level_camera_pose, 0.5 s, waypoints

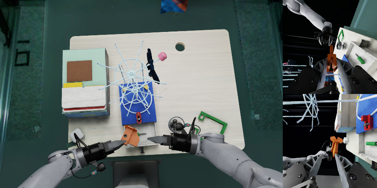R 34 985 57, -99 -1 11, -1 100 1, 32. L -71 1004 50, 93 11 36, -5 98 -17, 22. Camera 1163, 0 97 23, 100 0 0
R509746264401499511499600501032 L482751263593511536495598483022

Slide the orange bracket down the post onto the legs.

R508748263400499509499600499032 L484750263593505536498600491000
